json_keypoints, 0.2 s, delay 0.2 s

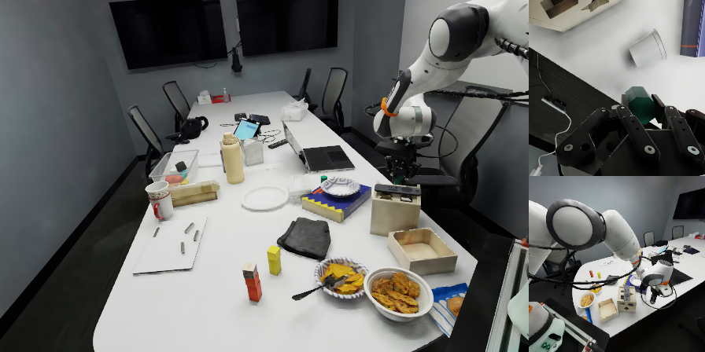R 451 -489 81, 2 1 -100, 99 -14 2, 37. Camera 109 562 630, 66 -62 -43, -72 -69 -10
{"arm": {"points": [449.1, -490.3, 200.5, 423.1, -484.8, 80.0, 479.6, -492.9, 81.0]}}

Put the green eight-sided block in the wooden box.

{"arm": {"points": [439.5, -481.8, 206.8, 428.5, -479.5, 86.9, 448.8, -482.3, 86.8]}}
